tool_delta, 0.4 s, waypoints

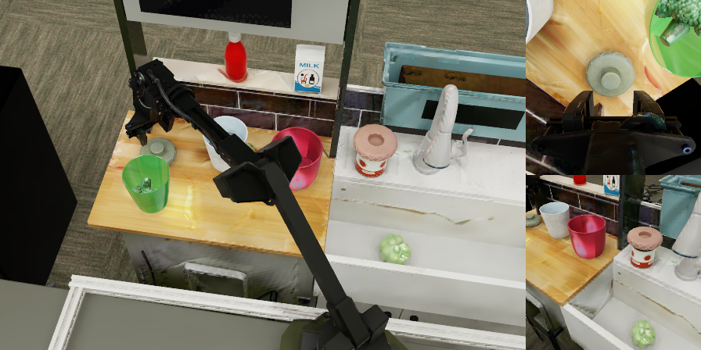R -188 871 708, -14 98 11, -76 -3 -65, 40. Camera 1091, 0 82 58, 100 0 0

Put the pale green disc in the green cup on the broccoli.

R506498541505505504501
